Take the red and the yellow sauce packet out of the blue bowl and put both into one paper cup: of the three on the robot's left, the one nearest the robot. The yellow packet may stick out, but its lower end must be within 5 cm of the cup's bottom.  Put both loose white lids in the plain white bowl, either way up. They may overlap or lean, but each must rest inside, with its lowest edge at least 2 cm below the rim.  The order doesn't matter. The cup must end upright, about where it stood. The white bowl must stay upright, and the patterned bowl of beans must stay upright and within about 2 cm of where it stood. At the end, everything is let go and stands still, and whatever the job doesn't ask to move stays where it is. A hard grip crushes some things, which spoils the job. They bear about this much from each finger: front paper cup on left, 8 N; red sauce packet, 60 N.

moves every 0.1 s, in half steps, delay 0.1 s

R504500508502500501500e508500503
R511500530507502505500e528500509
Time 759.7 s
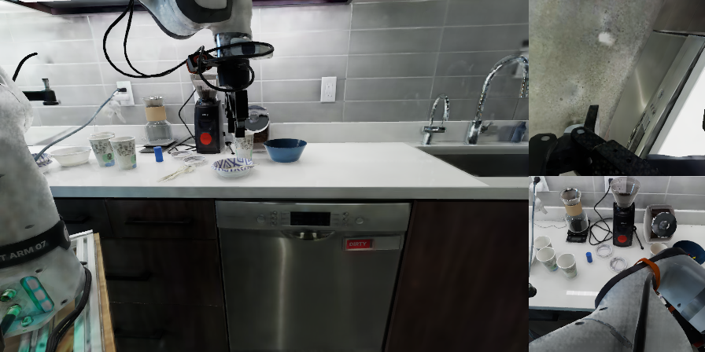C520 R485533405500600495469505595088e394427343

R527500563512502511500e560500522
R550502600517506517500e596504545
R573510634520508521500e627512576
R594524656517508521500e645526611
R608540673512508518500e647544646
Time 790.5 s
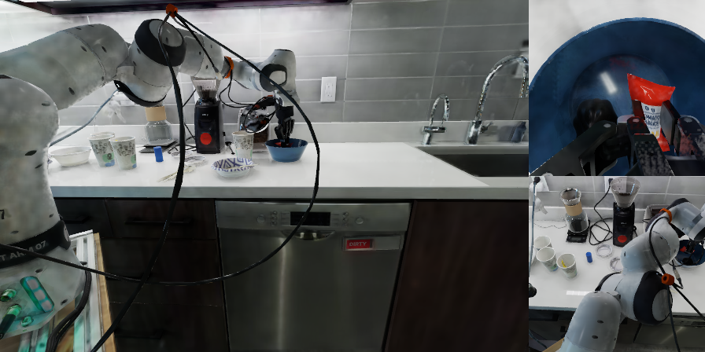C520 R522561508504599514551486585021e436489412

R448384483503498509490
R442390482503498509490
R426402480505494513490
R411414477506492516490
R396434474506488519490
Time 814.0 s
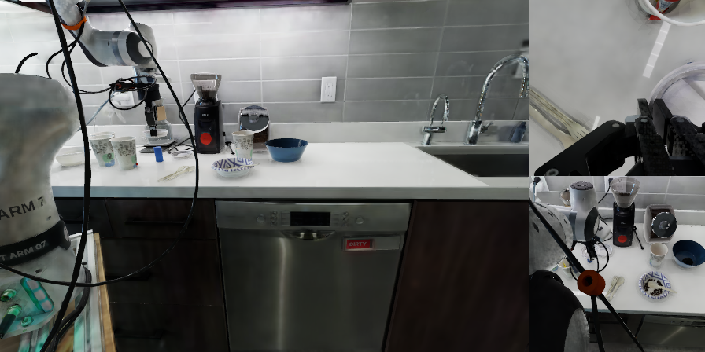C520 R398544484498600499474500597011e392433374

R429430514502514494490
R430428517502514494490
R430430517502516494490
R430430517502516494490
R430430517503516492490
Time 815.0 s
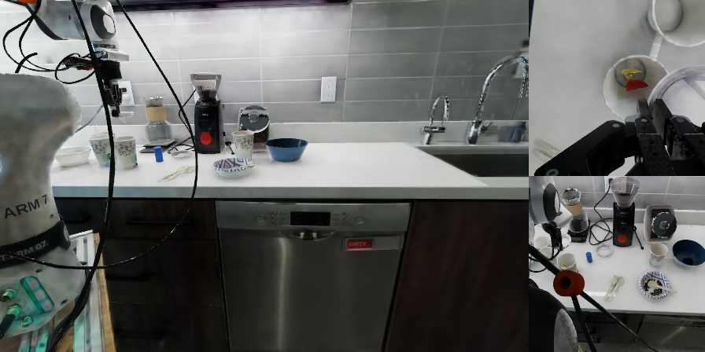C520 R367526484496600499483500599011e389431369

R418464530507512493490
R417474535509512491490
R414482540509512491490
R411488543510512492490
R409492546511512491490
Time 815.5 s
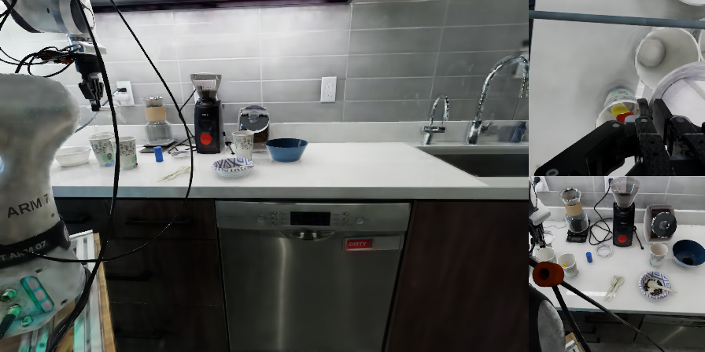C520 R351521484496600502485498599011e386432369

R407492550513512492490
R406490551515512493490
R405490553515510496490
R405490553515510496490
R403490552515510496490
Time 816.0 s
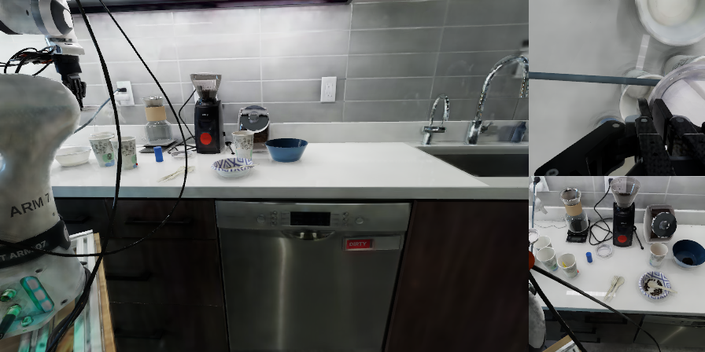C520 R334521486497600506487494599011e380434372

R400492552515512496490
R400506552512512496490
R403520552509510497490
R416544551503510495490
R427562549500510497490
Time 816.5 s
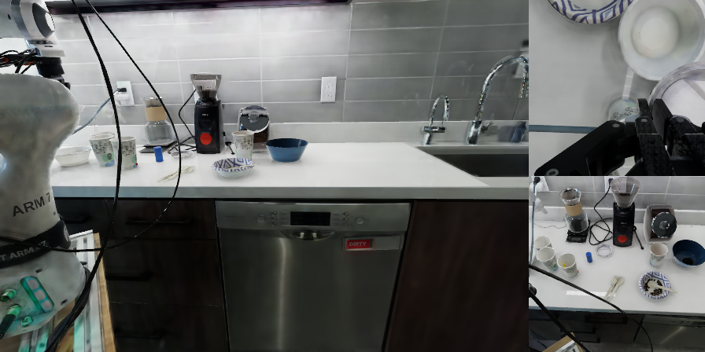C520 R318523489498600509489491599011e372437376

R440576548495510497490
R450578543494508498490
R460556540497508498490
R466546538497506498490
R469536534497506500490
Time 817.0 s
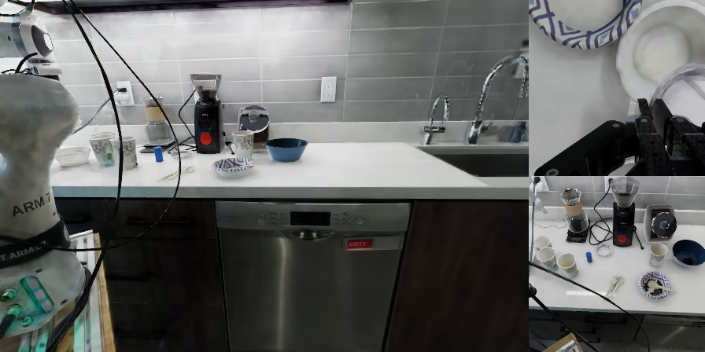C520 R311537491500600504490496599011e364445383

R469530530497506500490
R473528528
R474522526498504499490
R476518524
R477514523498504499490
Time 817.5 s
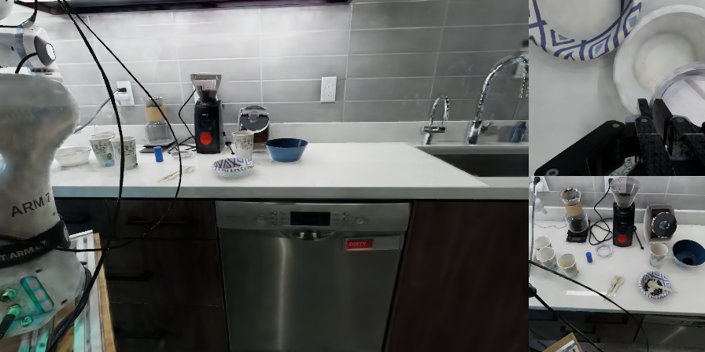C520 R308543493500600502491498600011e361449386

R480514522
R480514522497504500490
R480514522
R481508523
R482504522
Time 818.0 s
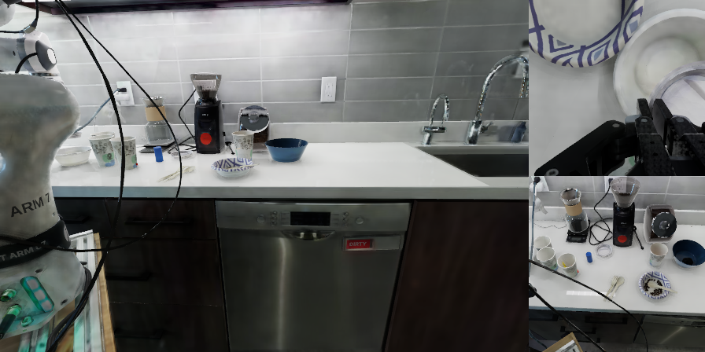C520 R307547493500600500492500600011e359451388

R483500520
R483496520
R485496519
R485496519
R487496518
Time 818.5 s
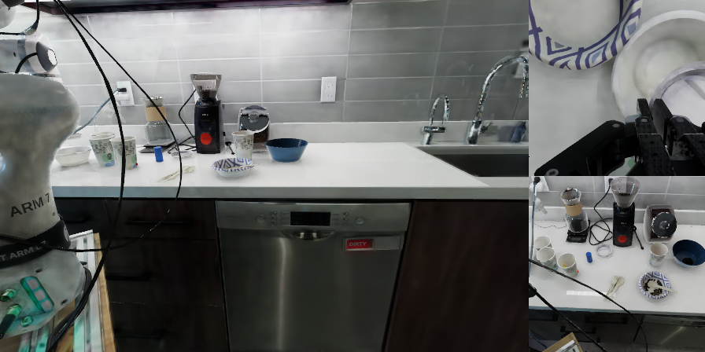C520 R306547494500600499492501600011e359452389

R490498515
R493498510
R497498505
hold
R503496500
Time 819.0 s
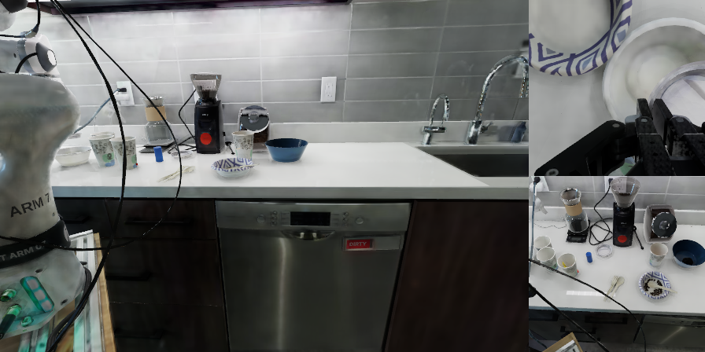C520 R305547496500600500492500600011e358454391

R504496498
R504498498
R504498498
R502498497
R502498497
R501498496
R501498496
R501500496
R501500496
R501500496
R501500496
R501500496
R502500497
R502500497
R502500497
R502500497
R500520497
R498540496
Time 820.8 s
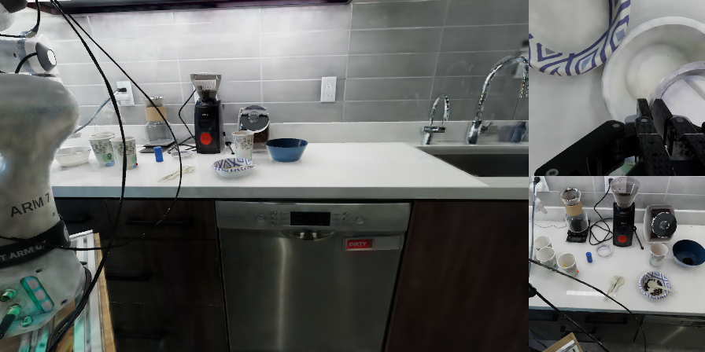C520 R305547496500600500493500600011e357454391

R496560499
R491570503
R489560509
R488556514
R487550515
